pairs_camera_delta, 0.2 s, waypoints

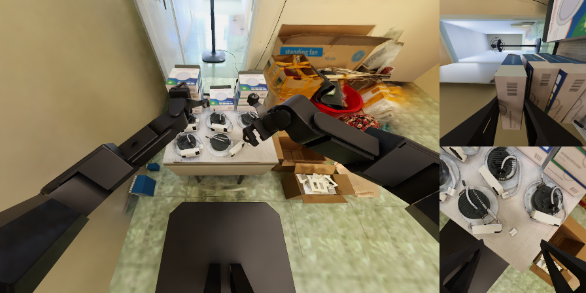R 132 -54 460, -24 18 95, 78 -54 30, 99. L -144 -240 508, 0 -86 50, 0 50 86, 37. Base. Camera 463, 0 -51 -86

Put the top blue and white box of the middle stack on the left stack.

R: position x=-22 y=+13 z=+0 rotation rx=-1.2 ry=-0.5 rz=-1.8 | L: position x=+0 y=+0 z=+0 grip=-2 | base forward=+0 left=+0 turn_left=+0.0
